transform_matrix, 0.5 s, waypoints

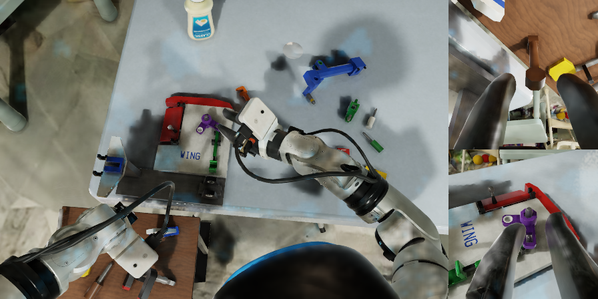R 367 -57 69, 72 57 -39, 63 -78 1, 26. L 259 183 44, 23 12 -97, -45 89 0, 33. Camera 111 33 661, 33 -11 -94, -32 -95 0
right matrix: 0.294 0.627 0.721 0.367 0.250 -0.779 0.575 -0.057 0.922 0.011 -0.386 0.069; gripper: 0.026
left matrix: -0.864 -0.447 0.233 0.259 -0.432 0.895 0.116 0.183 -0.261 0.000 -0.965 0.044; gripper: 0.033

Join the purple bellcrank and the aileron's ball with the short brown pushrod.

right matrix: 0.289 0.634 0.717 0.367 0.250 -0.773 0.583 -0.056 0.924 0.011 -0.382 0.069
left matrix: -0.862 -0.448 0.235 0.261 -0.433 0.894 0.117 0.185 -0.263 -0.001 -0.965 0.036; gripper: 0.034
